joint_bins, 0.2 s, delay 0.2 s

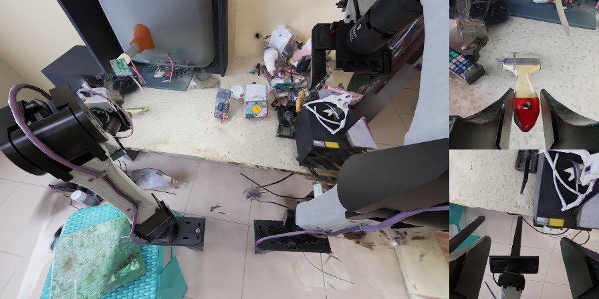R joints -12 85 111 -87 -6 -10, 276 -224 324, 51 1 -86, 0 -100 0, 87. L joints 44 104 36 59 36 5, 383 412 110, 98 13 -13, 13 -99 0, 32. Camera -76 0 568, 56 4 -83, 4 -100 -2

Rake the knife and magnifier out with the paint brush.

128 128 128 128 128 128 254 129 142 123 171 131 109 0
